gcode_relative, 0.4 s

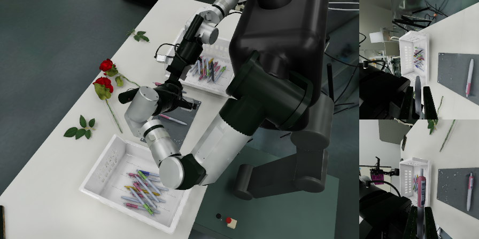R 304 -3 234, 24 78 -58, -3 -59 -81, 9. L 266 13 235, -21 -83 -52, 2 53 -85, 15. Camera 38 609 1007, 19 -52 -84, -94 -35 0

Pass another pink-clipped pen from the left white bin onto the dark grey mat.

T1 G91 G1 X0.0 Y0.0 Z0.0 A0.0 B0.0 C0.0 S0.0
T2 G91 G1 X0.4 Y4.9 Z3.6 A0.0 B0.0 C0.0 S14.1
